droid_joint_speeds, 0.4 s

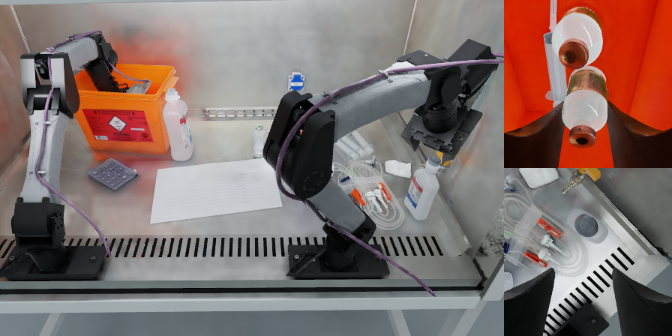R joints -63 54 61 -57 -12 -14, 129 -502 219, 46 -46 -76, -71 -71 0, 58. L joints 0 141 133 -80 14 96, 485 301 68, 1 -24 -97, -99 11 -4, 40. Camera -472 -128 681, 76 0 -64, 0 -100 -1

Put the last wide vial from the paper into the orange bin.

[0.00, 0.00, 0.00, 0.00, 0.00, 0.00, 0.33, 0.00, 0.01, 0.01, 0.00, 0.00, 0.00, 1.00]
